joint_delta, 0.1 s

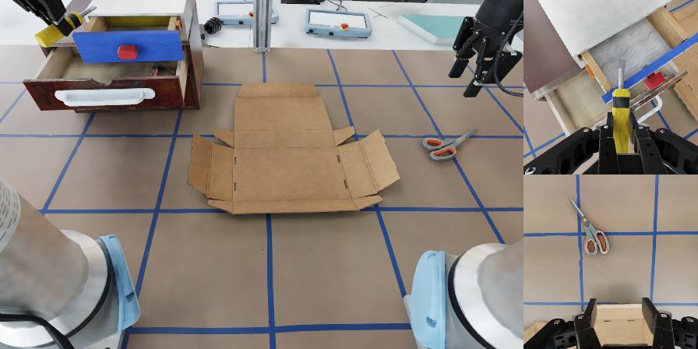R joints 73 -100 113 -104 -90 72, 437 -370 242, 0 0 -100, -100 -2 0, 60. L joints -63 -81 -109 -68 72 54, 522 389 302, 32 -19 -93, -50 -86 0, 22. Camera -78 32 577, 65 -3 -76, -2 -100 2

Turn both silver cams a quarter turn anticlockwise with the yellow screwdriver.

R500500500500500500501 L298530447630673125478
